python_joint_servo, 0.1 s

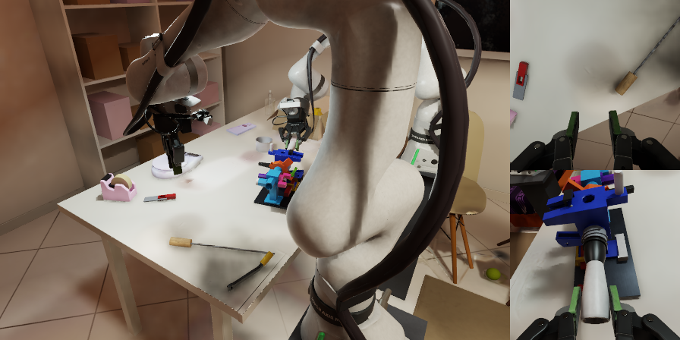R joints -21 31 44 -127 55 134 -123, 425 -123 106, -29 78 -55, 96 24 -16, 31. L joints -22 3 12 -125 -1 128 110, 532 387 214, 0 0 -100, -89 45 0, 33. Camera -104 936 642, 49 -73 -48, -83 -55 -1
right.servo_j([-0.358, 0.544, 0.762, -2.223, 0.951, 2.340, -2.146])
right.gripper.move(0.031)
left.servo_j([-0.392, 0.061, 0.218, -2.179, -0.023, 2.237, 1.920])
left.gripper.move(0.033)

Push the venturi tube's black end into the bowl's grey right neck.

right.servo_j([-0.373, 0.611, 0.763, -2.200, 0.972, 2.316, -2.210])
right.gripper.move(0.000)
left.gripper.move(0.034)
